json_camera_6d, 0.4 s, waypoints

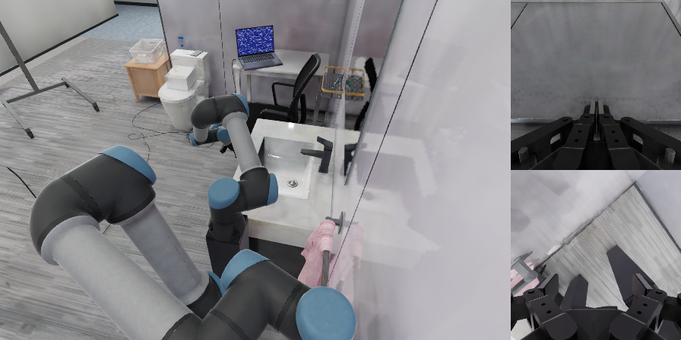R 88 398 566, -1 72 69, -80 41 -45, 85. L -56 -78 1847, 66 64 39, 23 -67 71, 1. Camera 1557, 0 -72 -69
{"right": {"position": [0.088, 0.398, 0.566], "rotation": [0.604, 0.556, -0.571, -0.797, 0.409, -0.445], "gripper": 0.085}, "left": {"position": [-0.056, -0.078, 1.847], "rotation": [-0.716, 0.379, 0.587, 0.227, -0.668, 0.709], "gripper": 0.001}}

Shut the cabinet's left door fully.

{"right": {"position": [0.088, 0.398, 0.566], "rotation": [0.604, 0.556, -0.571, -0.797, 0.409, -0.445], "gripper": 0.085}, "left": {"position": [-0.077, -0.098, 1.837], "rotation": [-0.713, 0.378, 0.590, 0.227, -0.672, 0.705], "gripper": 0.053}}
